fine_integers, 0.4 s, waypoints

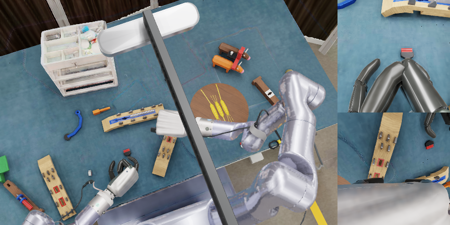R 332 -56 111, 9 19 -98, 33 92 21, 38, tips -15 95 117, -32 123 143, -31 74 86, -43 74 67, -58 71 57. L 301 114 32, 71 -1 -71, -2 -100 0, 45, tips 23 91 124, 45 125 144, 34 77 77, 47 83 63, 62 81 51. Camera -24 59 1262, 33 -12 -94, -35 -94 0
33183,-5603,11110,5336,30247,3137,3847,-1465,9506,11694,-3199,12274,14304,-3120,7414,8613,-4261,7420,6710,-5839,7121,5714,30055,11392,3231,28950,-320,12008,4489,2255,9136,12358,4469,12460,14386,3373,7691,7702,4666,8350,6257,6157,8075,5130

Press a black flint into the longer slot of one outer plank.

33200,-5620,11087,5284,30234,3149,4464,-1449,9535,11641,-3195,12197,14287,-3115,7414,8603,-4261,7420,6710,-5839,7121,5714,30846,9020,2079,28874,-220,12006,5147,2242,9162,12324,4468,12411,14376,3373,7691,7701,4666,8350,6257,6157,8075,5130
